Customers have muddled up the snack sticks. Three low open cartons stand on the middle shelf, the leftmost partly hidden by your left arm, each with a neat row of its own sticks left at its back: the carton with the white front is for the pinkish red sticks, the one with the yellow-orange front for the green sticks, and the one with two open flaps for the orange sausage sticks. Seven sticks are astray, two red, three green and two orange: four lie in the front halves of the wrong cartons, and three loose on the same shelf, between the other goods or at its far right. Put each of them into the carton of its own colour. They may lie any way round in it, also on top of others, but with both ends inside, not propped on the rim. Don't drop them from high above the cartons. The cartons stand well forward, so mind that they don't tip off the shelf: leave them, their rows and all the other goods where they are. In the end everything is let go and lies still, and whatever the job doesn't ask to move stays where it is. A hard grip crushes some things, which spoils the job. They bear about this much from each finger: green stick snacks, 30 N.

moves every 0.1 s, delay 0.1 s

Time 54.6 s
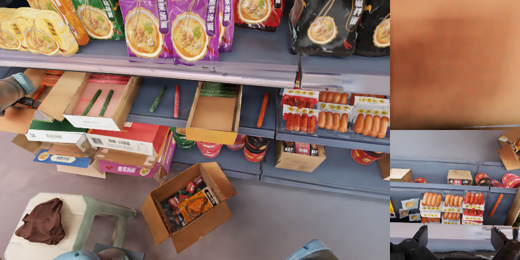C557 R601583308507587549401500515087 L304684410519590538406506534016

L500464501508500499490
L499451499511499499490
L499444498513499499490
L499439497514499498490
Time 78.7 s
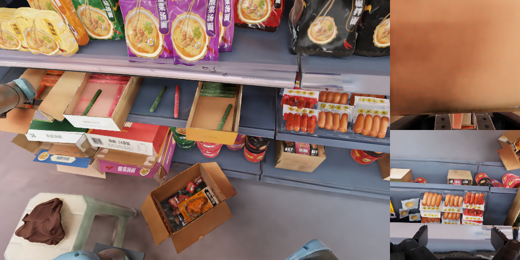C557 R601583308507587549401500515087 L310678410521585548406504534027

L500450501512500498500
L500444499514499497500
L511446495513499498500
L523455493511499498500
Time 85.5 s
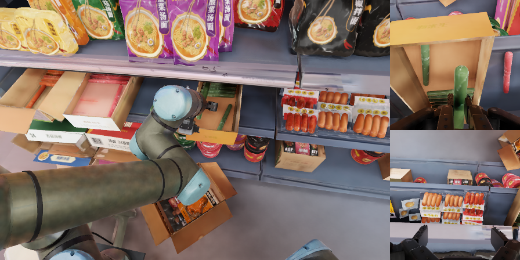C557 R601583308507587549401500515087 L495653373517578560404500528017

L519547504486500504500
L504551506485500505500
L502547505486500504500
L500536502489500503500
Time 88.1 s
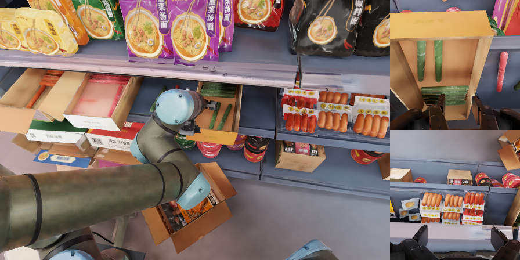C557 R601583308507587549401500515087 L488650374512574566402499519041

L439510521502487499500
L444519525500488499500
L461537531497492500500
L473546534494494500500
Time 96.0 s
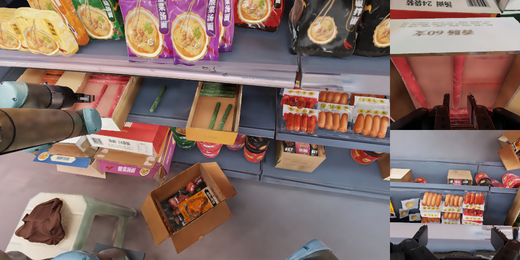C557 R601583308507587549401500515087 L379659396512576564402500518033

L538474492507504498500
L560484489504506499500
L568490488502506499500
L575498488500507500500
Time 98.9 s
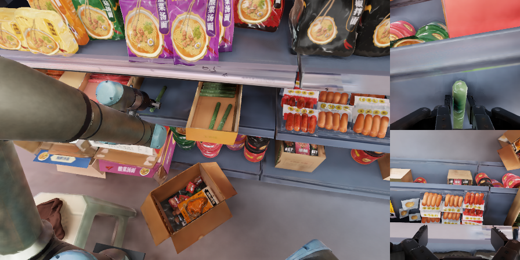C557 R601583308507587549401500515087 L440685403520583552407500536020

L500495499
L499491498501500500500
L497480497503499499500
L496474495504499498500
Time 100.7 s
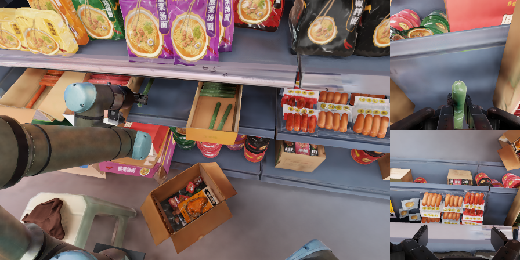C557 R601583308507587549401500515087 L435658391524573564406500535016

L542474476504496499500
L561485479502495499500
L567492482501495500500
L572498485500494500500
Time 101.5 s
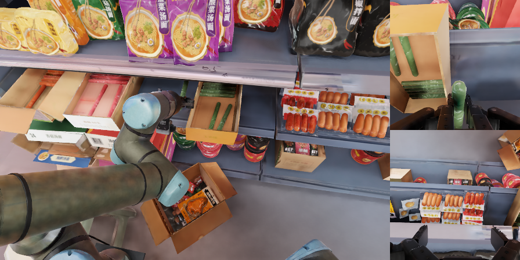C557 R601583308507587549401500515087 L478650377516570569403499523016

L548524496495496509500
L526536502492497513500
L513542505491497515500
L502544506490498514500
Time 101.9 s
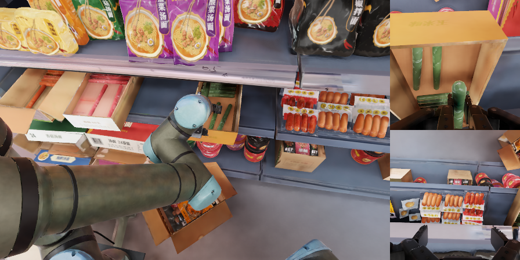C557 R601583308507587549401500515087 L493660376504576564403488519016

L501541505490498511500
L500533503492498506500
L499525501494498503500
L499516500496499501500
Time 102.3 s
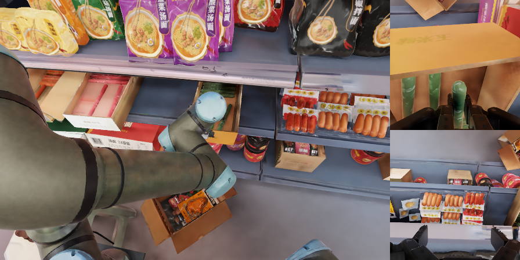C557 R601583308507587549401500515087 L494673378492583555404479519016

L499512500496499501500
L500507500498500501510
L500503500499500500510
L500501500500500500510
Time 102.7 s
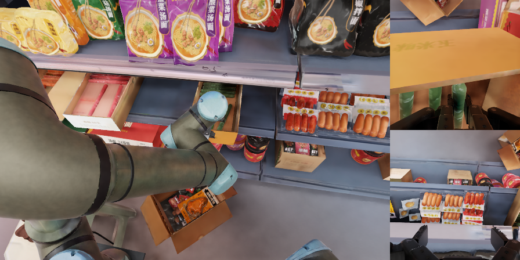C557 R601583308507587549401500515087 L494677378491585552404478519021

hold
hold
hold
hold
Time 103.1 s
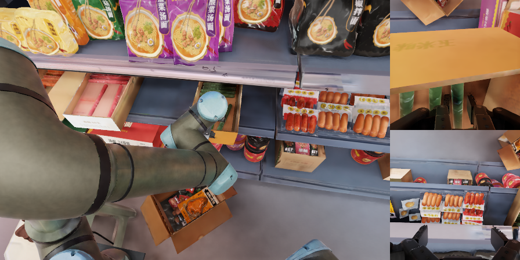C557 R601583308507587549401500515087 L494677378491585552404479518026

L499495500502500500500
L500489501503501500500
L500476500506502497500
L501467499508502495500
L500454495511502488534
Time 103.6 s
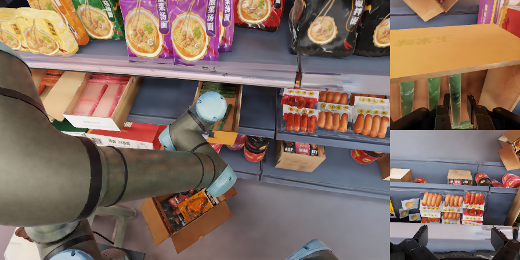C557 R601583308507587549401500515087 L493672378493582556404479519026

L500448493513502484534
L497442483509501483534
L496442474504501486521
L494449463493500492508
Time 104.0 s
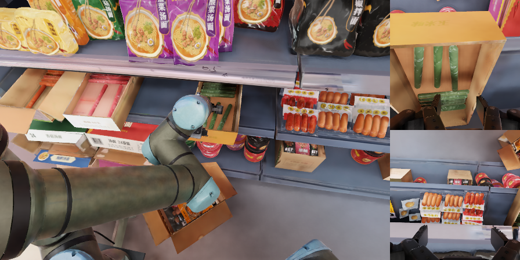C557 R601583308507587549401500515087 L493653374508575566402494519057

L493460458487500498500
L495472465486500502500
L497480475490500501500
L499491489495500500500
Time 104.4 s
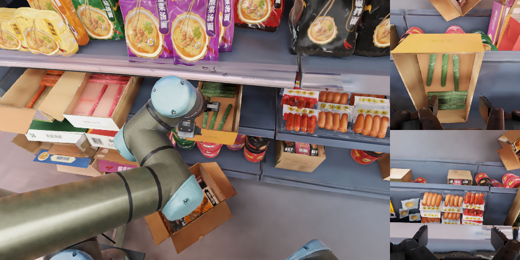C557 R601583308507587549401500515087 L490640360510583556402499519061

L500495495
hold
hold
hold
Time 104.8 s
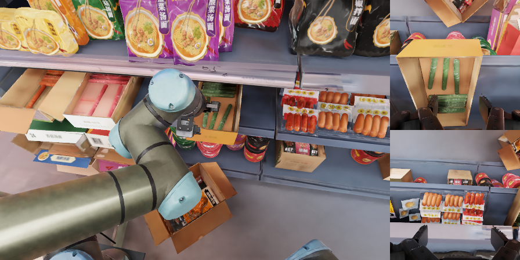C557 R601583308507587549401500515087 L490639358510584553402500519061

hold
hold
hold
hold
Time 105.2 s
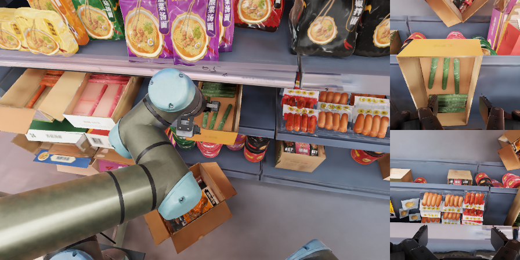C557 R601583308507587549401500515087 L490638358510584553402500519061

hold
hold
hold
hold
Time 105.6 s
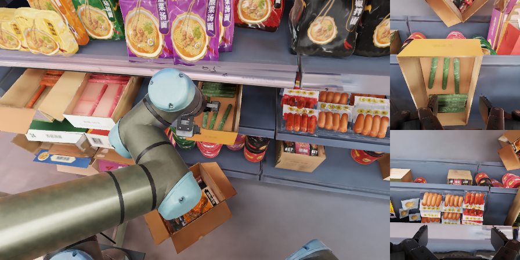C557 R601583308507587549401500515087 L490638358510584553402500519061

hold
hold
hold
hold
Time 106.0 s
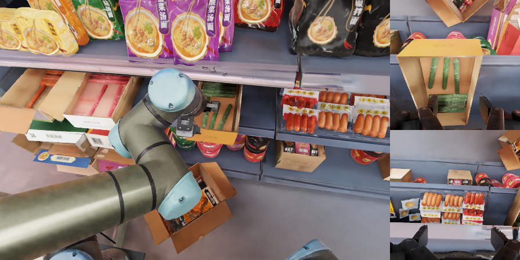C557 R601583308507587549401500515087 L490638358510584553402500519061

done
